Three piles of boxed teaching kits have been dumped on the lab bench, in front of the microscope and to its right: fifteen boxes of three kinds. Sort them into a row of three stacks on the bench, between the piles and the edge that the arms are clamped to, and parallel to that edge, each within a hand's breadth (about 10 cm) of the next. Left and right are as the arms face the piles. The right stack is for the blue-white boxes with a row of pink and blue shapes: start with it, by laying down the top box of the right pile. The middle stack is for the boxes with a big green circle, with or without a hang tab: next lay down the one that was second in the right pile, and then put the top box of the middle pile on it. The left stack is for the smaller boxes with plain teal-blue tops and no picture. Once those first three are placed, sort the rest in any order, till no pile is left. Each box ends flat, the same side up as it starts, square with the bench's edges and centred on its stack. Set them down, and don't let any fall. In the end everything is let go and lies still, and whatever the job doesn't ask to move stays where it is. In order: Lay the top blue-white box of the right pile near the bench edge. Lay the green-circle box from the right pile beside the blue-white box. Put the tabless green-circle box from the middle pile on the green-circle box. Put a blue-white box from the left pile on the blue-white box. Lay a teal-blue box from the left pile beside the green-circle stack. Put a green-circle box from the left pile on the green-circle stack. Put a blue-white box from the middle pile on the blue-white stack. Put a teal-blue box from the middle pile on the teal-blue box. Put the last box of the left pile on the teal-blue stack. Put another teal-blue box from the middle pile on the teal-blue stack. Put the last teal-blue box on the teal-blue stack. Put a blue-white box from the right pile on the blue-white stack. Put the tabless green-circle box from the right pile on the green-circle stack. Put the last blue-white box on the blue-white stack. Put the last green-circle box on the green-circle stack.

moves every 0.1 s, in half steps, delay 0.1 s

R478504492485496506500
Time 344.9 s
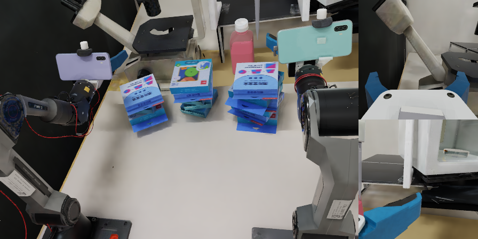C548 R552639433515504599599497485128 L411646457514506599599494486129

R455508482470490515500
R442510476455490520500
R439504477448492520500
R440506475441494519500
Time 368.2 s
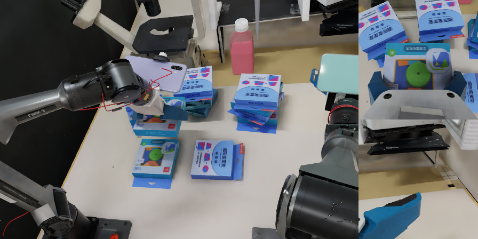C548 R574652397538529588592499460128 L454659388508585552598502481119

L449616461
L489626486501500496490
L514610496502502491490
L523560500502502491490
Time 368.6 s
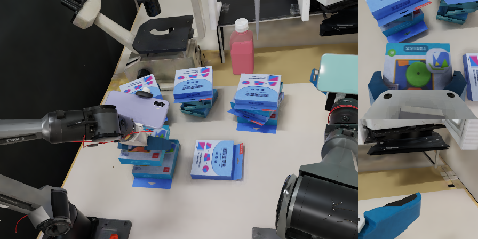C548 R574652397538529588592499460128 L442679381506585552598504483119

L520526501502502494490
L517502501
L510498500
L506500499
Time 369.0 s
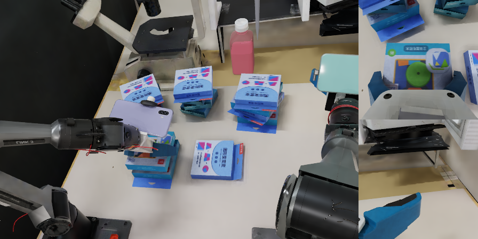C548 R574652397538529588592499460128 L444682381508584553598502482119

L506498499
L506498499
hold
hold
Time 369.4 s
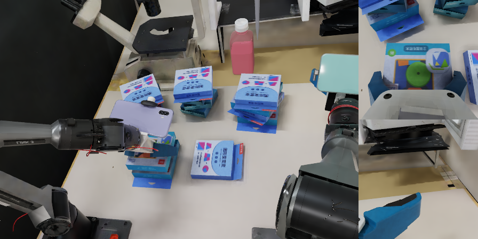C548 R574652397538529588592499460128 L444682381508584553598501482119

L504498501
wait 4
L503508500
L503520497500500497490
L503520497500500497514
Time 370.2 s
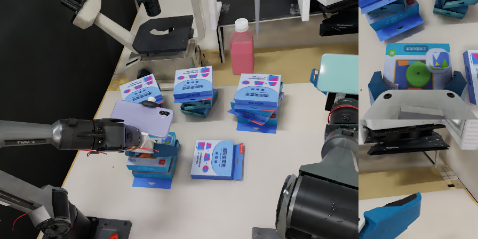C548 R574652397538529588592499460128 L445683381509584554598501482118

L497518495498500499511
L493484497499500502509
L490456497
L485420529496488502500
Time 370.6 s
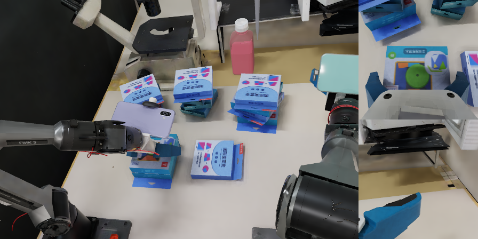C548 R574652397538529588592499460128 L446681381511584554598499482128

L473398558493476502500
L460404597490464502500
L453420616489460504500
L448448631488458506500
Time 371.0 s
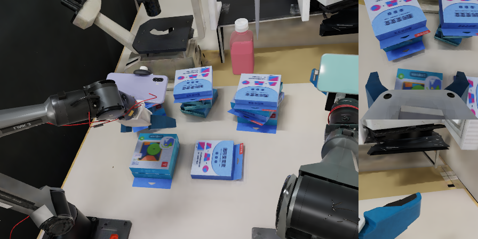C548 R574652397538529588592499460128 L444664397503584554600497499128

L449464636486456504500
L451484637487460503500
L453498637487464500500
L460516609489474501500
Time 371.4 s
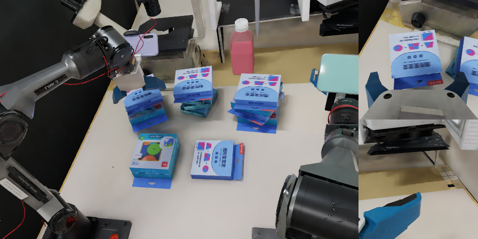C548 R574652397538529588592499460128 L438658419491586550598498520128

L469530586490484500500
L480526541492492501500
L491516511494498501500
L497506497
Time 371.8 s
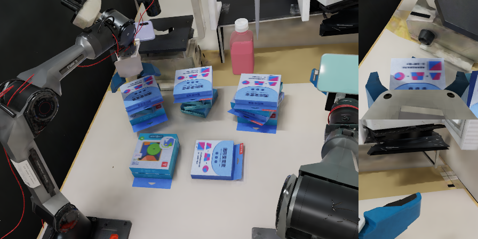C548 R574652397538529588592499460128 L433662433486588546595500530128

L498504493
L498504493
L498504493
L498504493
L499502494
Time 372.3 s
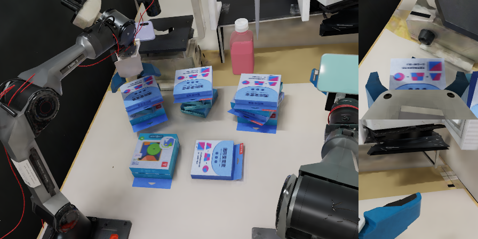C548 R574652397538529588592499460128 L434662433486588546596500530128

L498502496
L497502497
L497500497
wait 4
L498530499497498500500
L498558499
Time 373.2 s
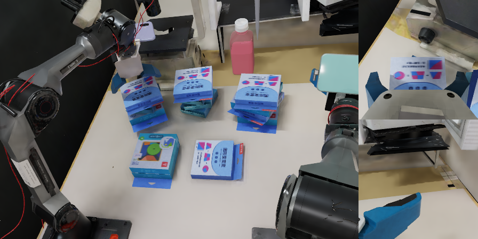C548 R574652397538529588592499460128 L433663432486588544596500530128

L500562503
L505550507
L504528511503500500495
L504512511503500500495
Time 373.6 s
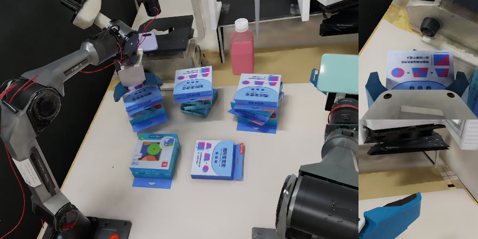C548 R574652397538529588592499460128 L433670431486589543595501530126

L501508508
L499508507
L499508507
L499508507
L499506504502500501460
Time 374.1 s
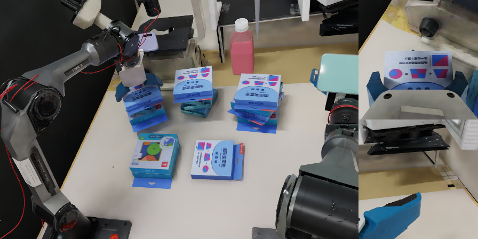C548 R574652397538529588592499460128 L434671432486589543595500530123

L497504503502500501460
L499504502502500501467
L500504500500500500467
L501504498500500500467
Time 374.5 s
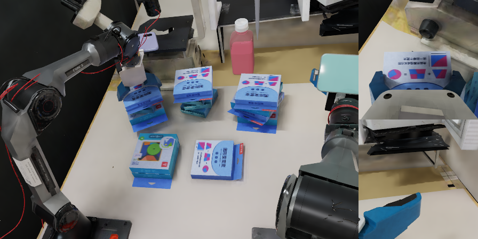C548 R574652397538529588592499460128 L433671433486589544595500530115

L500472497
L501442496
L530418465504510498490
L564402433509520492490
L603422398509528489490
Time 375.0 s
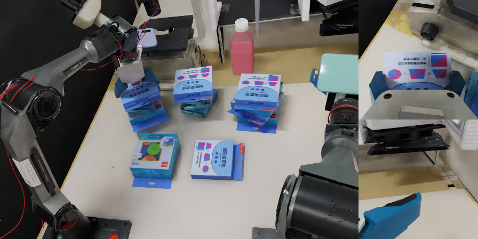C548 R574652397538529588592499460128 L434665431485588544596501529115

L622446378507532488490
L627476366503532490490
L623490363501532493490
L620504368501530496490
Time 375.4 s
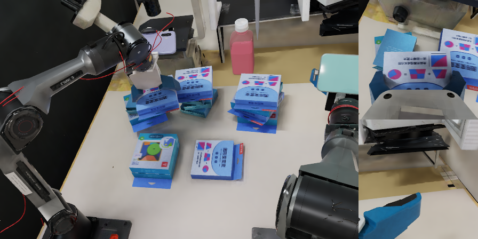C548 R574652397538529588592499460128 L454659412498587548599496510115

L618514369500528497490
L614526371498526499490
L614536371497526500490
L594570393497520507490
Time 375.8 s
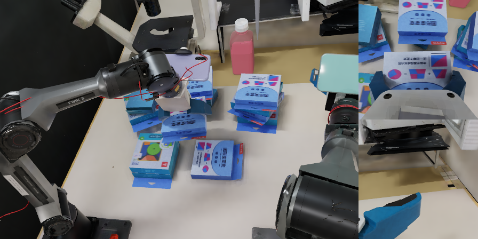C548 R574652397538529588592499460128 L476665387508588547599496490114

L578596416497516510490
L551598453499510504490
L532592480501506498490
L518552494
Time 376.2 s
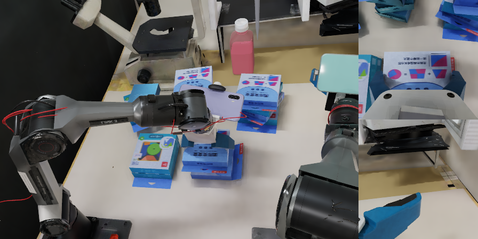C548 R574652397538529588592499460128 L484681377505589545598503483114

L513518500
L513494500
L510488498
L507488498
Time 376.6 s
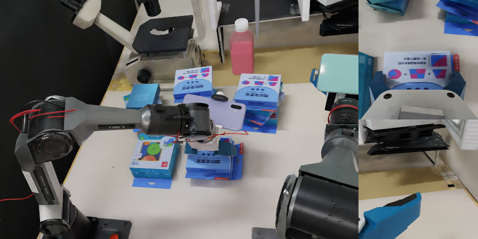C548 R574652397538529588592499460128 L485687377506589546598502483114

L507488498
L507488498
L507490498
L507490498
L506492499
L506492499
L504496501
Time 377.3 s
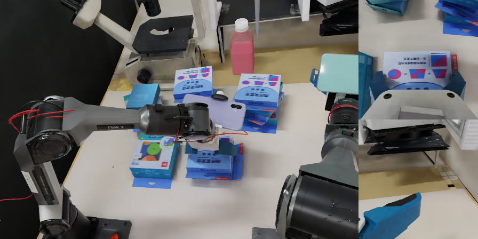C548 R574652397538529588592499460128 L485686377507589546598501482114

L503498500
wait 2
L501506498498502499490
L501514498498502496490
L500514497500502497515
L496516499500500500515
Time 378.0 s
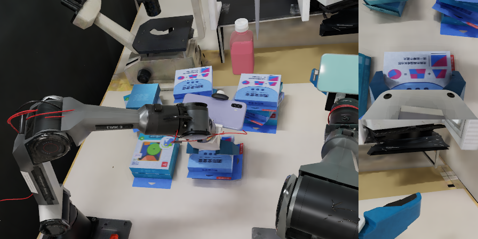C548 R574652397538529588592499460128 L487686376510589545598499482116

L487484503500500503512
L483454505
L450428529500500503500
L413416553502498504500
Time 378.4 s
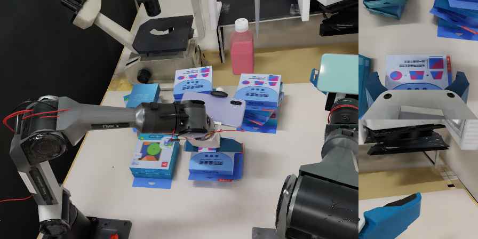C548 R574652397538529588592499460128 L487681377512588546598497481127

L377428578503498505487
L354446588505498509487
L352460597505498509488
L363464603505498509494
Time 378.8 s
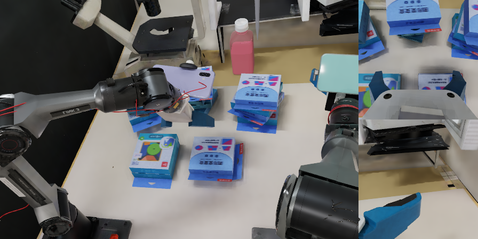C548 R574652397538529588592499460128 L470666390511586550598497483114

L383464616506500505500
L397466625506502505500
L406468629505502504500
L412462634506504502500
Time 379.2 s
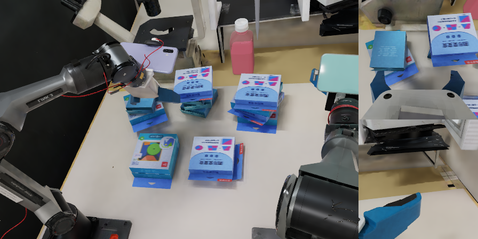C548 R574652397538529588592499460128 L450659410508584553599500485110

L423496623506504502500
L434538611504504501500
L460580568
L484602533
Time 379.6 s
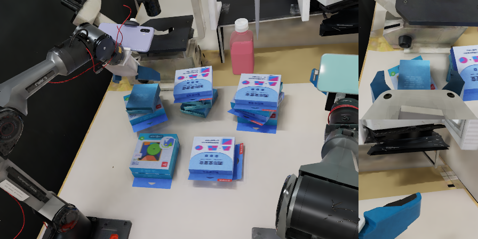C548 R574652397538529588592499460128 L437656430509581558599500486110

L495584506
L498554499
L497528500
L497520500
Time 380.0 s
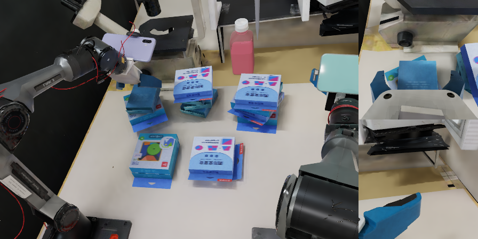C548 R574652397538529588592499460128 L437665433510581557599499484110

L496522499
L494522498
L495520496
L495514496
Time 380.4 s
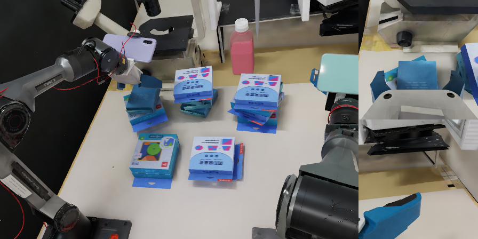C548 R574652397538529588592499460128 L437666433510582557599500484110

L496508499
hold
hold
hold
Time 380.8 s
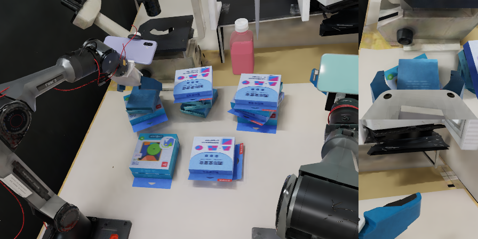C548 R574652397538529588592499460128 L436668432509582556599500484110

hold
L500526497502502501500
L499550494502504501500
L501552496
L504540498
L506516502501502498483
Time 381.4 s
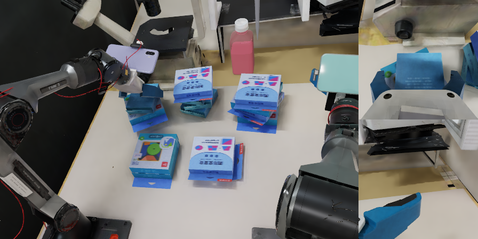C548 R574652397538529588592499460128 L435675431509582556598501482110

L506504502501500498483
L504498501500500500491
hold
hold
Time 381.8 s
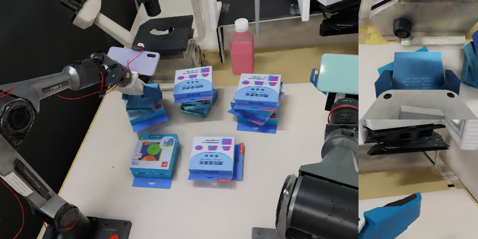C548 R574652397538529588592499460128 L436676432510582557598500482093

hold
L500500500500500500460
L500498500500500500460
L499498502500500500464
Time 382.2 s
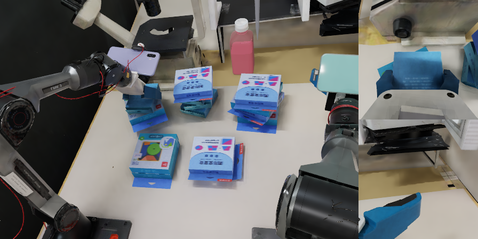C548 R574652397538529588592499460128 L436676432510582557598500482086

L500500500500500500466
L500500500500500500467
L500500500500500500467
L493470492
L487444484
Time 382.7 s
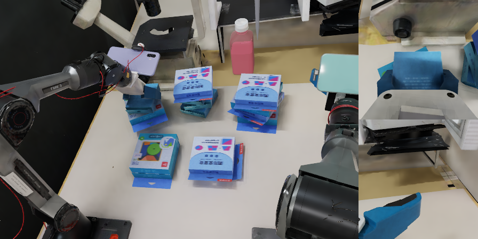C548 R574652397538529588592499460128 L436676432510582557598501482084

L458442440
L434446403
L411468374
L400490360
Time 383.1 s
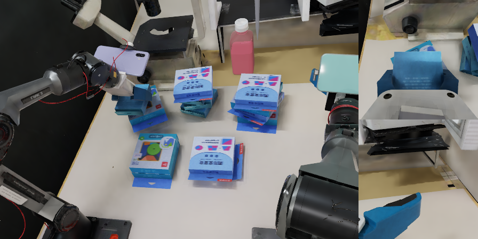C548 R574652397538529588592499460128 L427668419510582557598501482084

L398500356
L400502357500500500490
L423550389
L447596419
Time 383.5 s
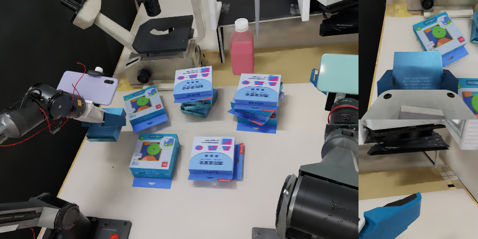C548 R574652397538529588592499460128 L410669396509582556599501483084

L477614458
L496602489505502497490
L507552511508502496490
L509518518509502495490
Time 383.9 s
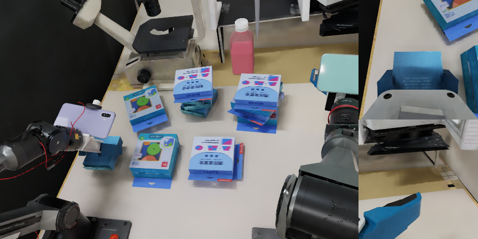C548 R574652397538529588592499460128 L406687389509583555598502482084

L506500512505500497490
L505498507
L505500504
L505500504
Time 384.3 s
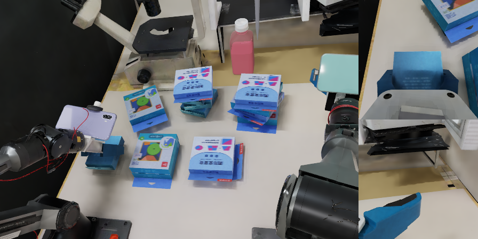C548 R574652397538529588592499460128 L406687390509582557598501483084

L503500503
hold
hold
hold
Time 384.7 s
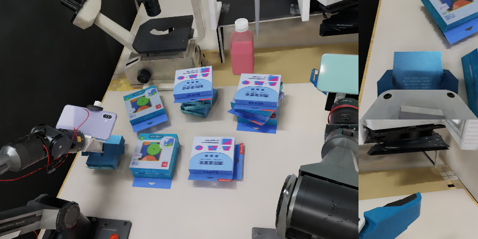C548 R574652397538529588592499460128 L407687391510582557598500483084

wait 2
L500512497
L499524494
L501522496499500502526
L501514498499500502526
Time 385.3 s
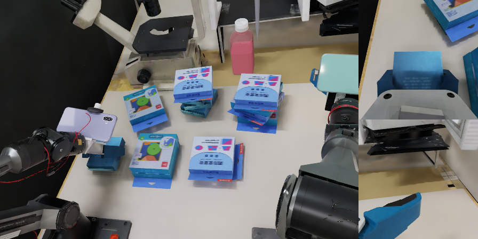C548 R574652397538529588592499460128 L406689390509582557599501483088

L502476501500500500521
L502448501
L516416521494490501509
L532392544494478501509
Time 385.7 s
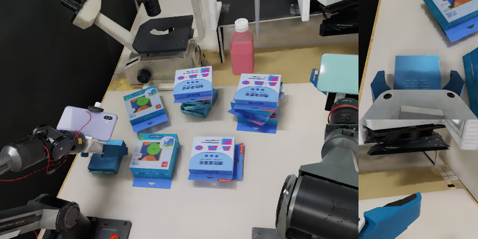C548 R574652397538529588592499460128 L407684391509582557599501484113

L552396576493466499515
L560414597492458501511
L567446611490454500506
L572464618490452500500
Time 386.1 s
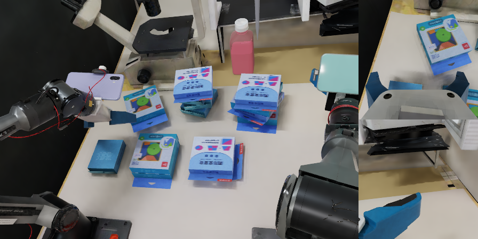C548 R574652397538529588592499460128 L419668408499584555600500503127

L574490619490456500500
L573510616492458501500
L550540579493470502500
L527560543495480503500
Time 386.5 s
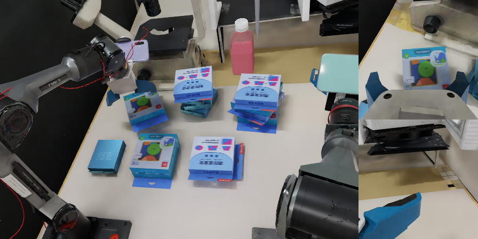C548 R574652397538529588592499460128 L432670428488586550597499525128

L506544512496490502500
L503518505
L503498503
L502496501
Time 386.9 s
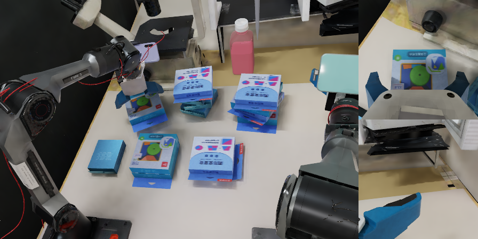C548 R574652397538529588592499460128 L432676430485587547596501529128

hold
hold
hold
hold
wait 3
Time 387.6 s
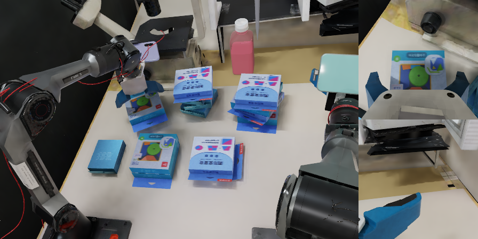C548 R574652397538529588592499460128 L433675430486587548596500529128

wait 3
L498530499
L500560500
L498564499
L501554498
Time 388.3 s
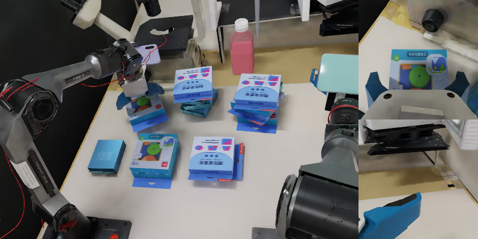C548 R574652397538529588592499460128 L432680430484586548596501530128

L504528498500500500494
L503514500501500498494
L500510497
L498510496
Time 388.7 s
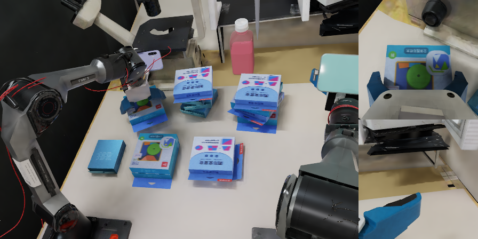C548 R574652397538529588592499460128 L433684430484586548595501530122

L498510496
L498508496
L498508496497502500460
L497506495497502500460
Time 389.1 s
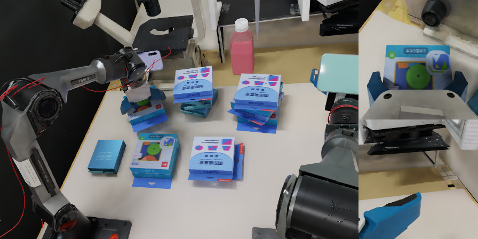C548 R574652397538529588592499460128 L433684430485586549595500530119

L498508496497502500465
L501508496497502500466
L501506496497500500466
L501506496497500500466
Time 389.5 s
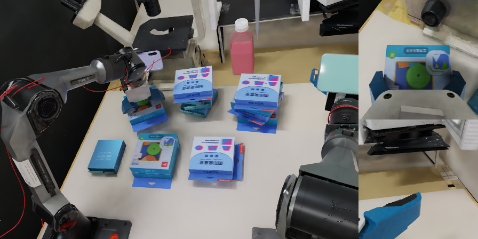C548 R574652397538529588592499460128 L433684430485586549596500529114

L497478485
L495448475500502500490
L492400450500512500490
L492354434503520500490
